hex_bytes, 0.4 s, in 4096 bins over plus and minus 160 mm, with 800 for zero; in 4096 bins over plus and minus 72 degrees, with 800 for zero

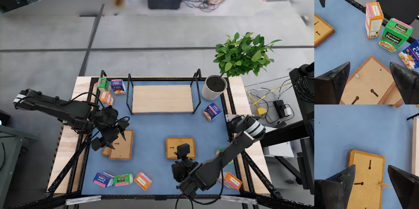R 100 808 64, -46 78 44, -10 -53 84, 47. L -187 731 125, 43 75 -50, -76 0 -65, 59. Camera 920, 0 91 41, 100 0 0

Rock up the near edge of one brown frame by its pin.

9A369D71267E93F76151C6EE7039C66DF520AC4557
